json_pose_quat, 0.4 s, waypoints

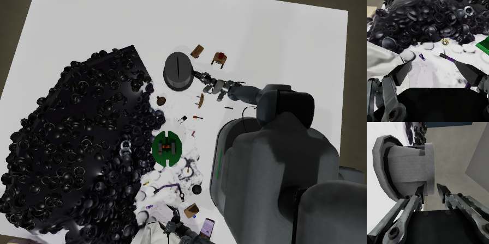R 252 -533 113, 95 -31 1, -1 0 100, 32. L 302 330 112, 77 -23 -59, -29 -96 -1, 101. Camera 246 -89 1187, 2 -12 -99, -99 -16 0
{"right": {"position": [0.252, -0.533, 0.113], "rotation": [0.574, 0.569, 0.415, 0.418], "gripper": 0.032}, "left": {"position": [0.302, 0.330, 0.112], "rotation": [0.061, 0.883, -0.132, 0.447], "gripper": 0.101}}

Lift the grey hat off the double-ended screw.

{"right": {"position": [0.263, -0.537, 0.112], "rotation": [0.574, 0.570, 0.415, 0.417], "gripper": 0.031}}
